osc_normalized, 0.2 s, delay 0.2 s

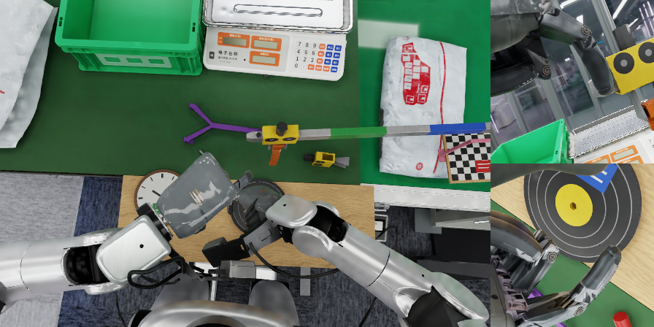R 254 -2 77, -35 4 -94, 83 47 -29, 51, tips 73 124 118, 69 155 133, 26 100 80, 22 99 84, 8 124 87. L 297 9 280, 54 -28 -79, -52 62 -58, 65, tips 47 -114 133, 25 -156 151, -11 -109 87, -17 -112 85, -26 -133 88. Camera 209 -22 908, 20 2 -98, 9 -100 0

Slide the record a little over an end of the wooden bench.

[0.090, 0.044, -0.100, 0.004, 0.001, 0.000, -0.07, 0.000, 0.000, 0.000, 0.000, 0.000, 0.000, 0.000, 0.000, 0.000, 0.000, 0.000, 0.000, 0.000, 0.000, 0.000, 0.000, 0.000, 0.000, 0.000, 0.000, 0.000, -0.32, 0.000, 0.000, 0.000, 0.000, 0.000, 0.000, 0.000, 0.000, 0.000, 0.000, 0.000, 0.000, 0.000, 0.000, 0.000]
